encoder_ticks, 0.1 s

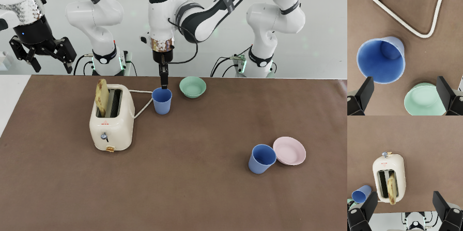R joints 5 -4 -4 -91 1 88 7, 532 -378 386, 4 3 -100, -8 -100 -3, 87. L joints -22 9 -42 -113 13 122 18, 321 -89 131, 8 1 -100, -99 -9 -8, 88. Camera 1039 -49 884, -59 0 -81, -1 100 1
2101,1999,2006,1016,2060,3049,2126,87,1793,2151,1568,760,2195,3431,2249,88

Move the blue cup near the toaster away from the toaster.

2101,1999,2006,1016,2060,3049,2126,88,1783,2165,1569,767,2227,3440,2231,88
